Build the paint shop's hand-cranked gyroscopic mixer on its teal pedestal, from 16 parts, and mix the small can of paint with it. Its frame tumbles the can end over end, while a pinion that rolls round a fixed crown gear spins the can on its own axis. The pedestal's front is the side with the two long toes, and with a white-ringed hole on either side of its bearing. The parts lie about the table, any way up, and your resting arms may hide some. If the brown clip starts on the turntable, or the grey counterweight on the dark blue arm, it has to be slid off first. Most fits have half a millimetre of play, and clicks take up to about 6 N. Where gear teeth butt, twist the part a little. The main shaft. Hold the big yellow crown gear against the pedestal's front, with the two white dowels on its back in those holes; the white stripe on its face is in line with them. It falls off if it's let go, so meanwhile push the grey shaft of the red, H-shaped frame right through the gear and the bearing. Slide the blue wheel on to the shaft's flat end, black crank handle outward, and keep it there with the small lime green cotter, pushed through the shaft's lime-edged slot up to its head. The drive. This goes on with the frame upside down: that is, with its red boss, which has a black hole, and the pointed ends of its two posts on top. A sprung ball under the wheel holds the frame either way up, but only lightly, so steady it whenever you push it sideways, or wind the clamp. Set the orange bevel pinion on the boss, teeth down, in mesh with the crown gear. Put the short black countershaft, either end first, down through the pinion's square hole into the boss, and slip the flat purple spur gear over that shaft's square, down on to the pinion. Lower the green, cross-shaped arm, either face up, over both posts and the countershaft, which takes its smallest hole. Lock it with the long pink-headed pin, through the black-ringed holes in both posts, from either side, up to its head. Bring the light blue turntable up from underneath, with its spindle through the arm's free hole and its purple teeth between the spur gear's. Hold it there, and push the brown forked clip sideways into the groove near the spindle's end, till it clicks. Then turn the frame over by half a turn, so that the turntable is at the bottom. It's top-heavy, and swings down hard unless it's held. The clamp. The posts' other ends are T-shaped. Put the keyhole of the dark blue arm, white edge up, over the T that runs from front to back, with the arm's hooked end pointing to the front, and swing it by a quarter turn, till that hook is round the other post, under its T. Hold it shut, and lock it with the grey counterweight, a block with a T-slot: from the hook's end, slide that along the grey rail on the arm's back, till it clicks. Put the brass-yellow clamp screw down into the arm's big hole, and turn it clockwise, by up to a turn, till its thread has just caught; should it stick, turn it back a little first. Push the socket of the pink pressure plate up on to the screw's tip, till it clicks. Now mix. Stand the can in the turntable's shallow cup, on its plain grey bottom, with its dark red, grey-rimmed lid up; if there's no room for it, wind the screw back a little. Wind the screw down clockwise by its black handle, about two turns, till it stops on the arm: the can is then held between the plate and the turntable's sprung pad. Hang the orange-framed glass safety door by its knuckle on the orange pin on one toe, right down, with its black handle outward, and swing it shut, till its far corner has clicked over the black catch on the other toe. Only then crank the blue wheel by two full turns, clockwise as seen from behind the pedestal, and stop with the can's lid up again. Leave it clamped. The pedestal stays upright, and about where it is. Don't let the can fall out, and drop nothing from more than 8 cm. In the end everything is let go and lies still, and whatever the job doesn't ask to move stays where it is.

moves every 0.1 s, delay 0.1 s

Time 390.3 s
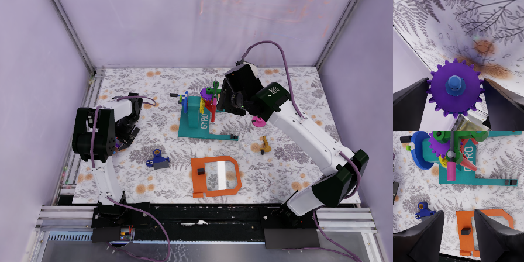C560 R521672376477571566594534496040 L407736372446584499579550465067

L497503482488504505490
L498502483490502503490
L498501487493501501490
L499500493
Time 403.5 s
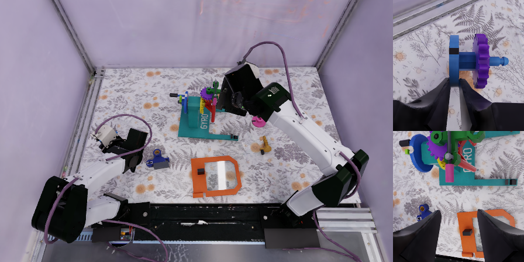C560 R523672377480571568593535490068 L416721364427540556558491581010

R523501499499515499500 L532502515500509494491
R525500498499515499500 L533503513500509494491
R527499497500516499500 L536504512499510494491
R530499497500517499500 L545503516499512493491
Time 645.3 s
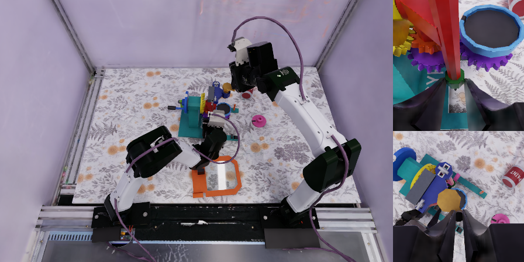C560 R530669399461561569587499550011 L516726394510517598599505489023

R487503497 L500500498
R486502498 L500500498
R486502499
R487502501
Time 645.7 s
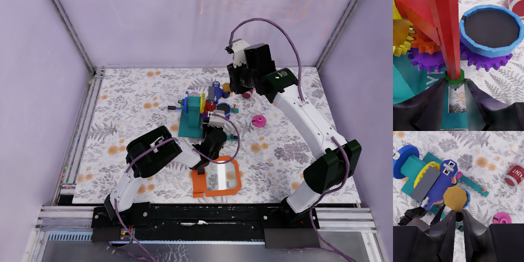C560 R528669397461562568586499551011 L516726394510517598599505489023

R489502503
R491502505
R492502505
R493501506
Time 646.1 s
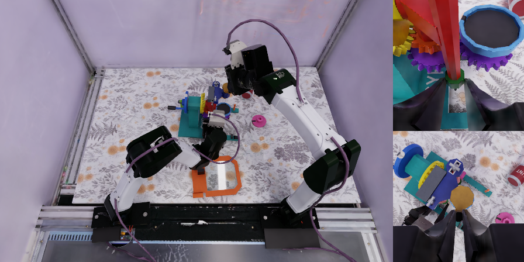C560 R527669397461562568586499551011 L516726394510517598599505489023

R493501506
R493502506
R493501506
R494501506
R495502505
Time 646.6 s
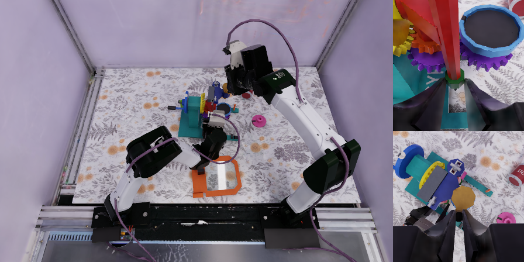C560 R526670397461562568586500550011 L516726394510517598599505489023

R497502505
R497502504
R498502504
R498502504
R498502504
R498502504
R498502504
R498502504
R498502504
R498502504
R498502504
R500502502
R501501499500500500490
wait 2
R501501499500500499530
R501501500500500500530
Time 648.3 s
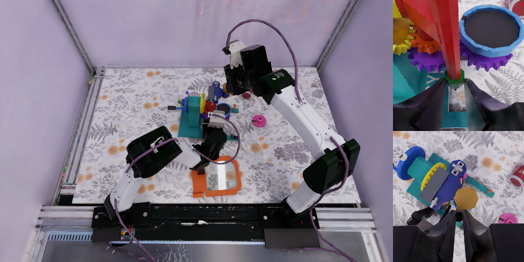C560 R526670396461562568587500550013 L516726394509517598599505490023

R501500500500500500526
R497480508507500504500
R495464512513500507500
R495462512513500507500
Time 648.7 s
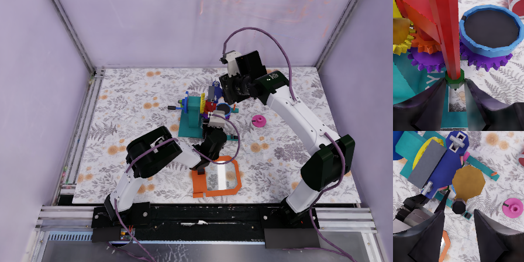C560 R527680393465572560587501550040 L516726394509517598599505490023

R495463512513500507500
R497461508512500506500
R500464504510500505500
R505467497506500503500
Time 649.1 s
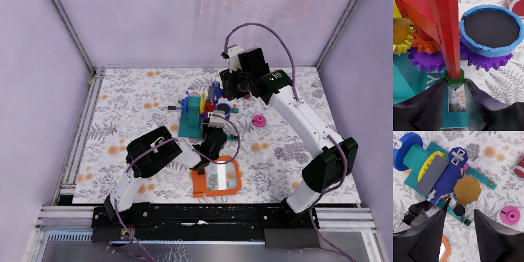C560 R526671395461564566587500550040 L516726394509517598599505490023

R508472492
R510475488
R512479484497500498500
R510491486496500498500
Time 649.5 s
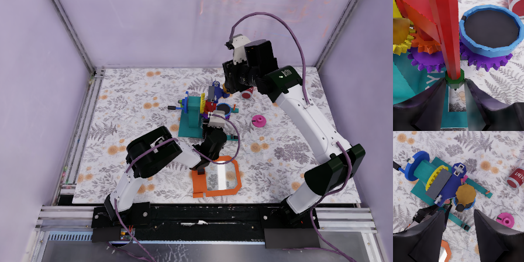C560 R527659394459558570587500550040 L516726394509517598599505490023

R508502489495500497500
R506511493495500497500
R505513496495500497500
R504511497496500497500
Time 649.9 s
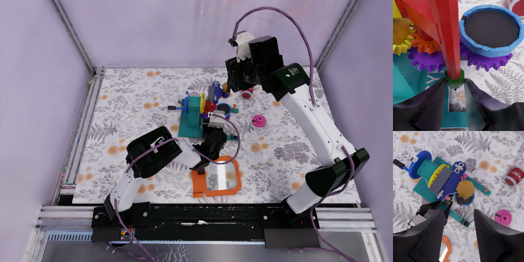C560 R528657392459559570587500550040 L516726394509517598599505490023

R504511498496500497500
R503510498496500498500
R502508500497500498500
R502506501
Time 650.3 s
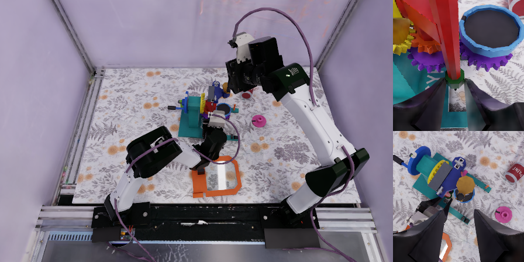C560 R529658391460561568587500550040 L516726394509517598599505490023

R501505502
R500504502
R498503502
R498503502
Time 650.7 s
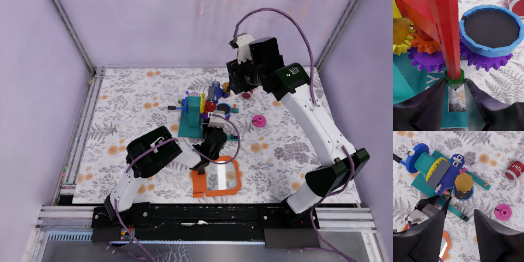C560 R530659390461562568587500549040 L516726394509517598599505490023

R498503502
R498503502
R498501501
hold
hold
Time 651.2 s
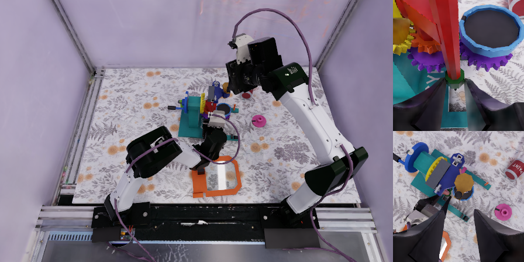C560 R529660391461563568587500550040 L516726394509517598599505489023

hold
R505510503499497498500
R511521506498494496500
R518534508496491495500
R523543508495489494500
R521543507496487494500
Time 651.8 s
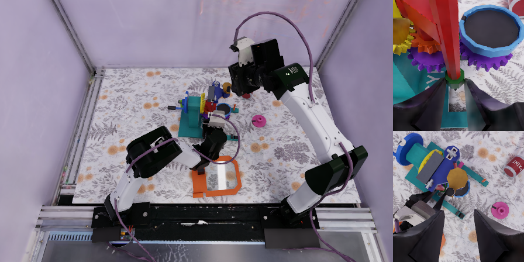C560 R535668392461568562584499554040 L516726394509517598599505489023

R513530505499488496500
R512528504500487498540
R513530503501486499540
R519537502500485499533
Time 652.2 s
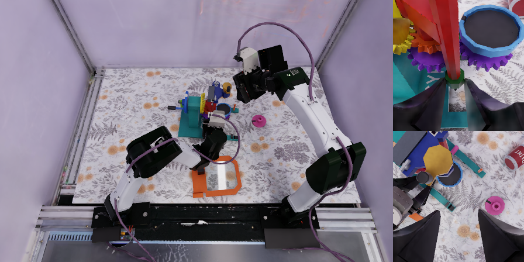C560 R540677393458572556579498561064 L516726394509517598599505489023

R515528501500487499506
R514524499502486501500
R513524498503485503500
R518536495501484503500
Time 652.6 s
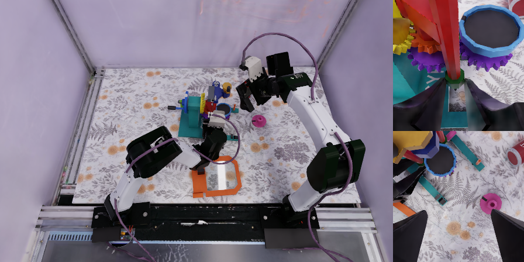C560 R546689394453574549571498571083 L516726394509517598599505489023

R515527495501488503500
R512524501503486504500
R509525507504485506500
R513535511504483507500
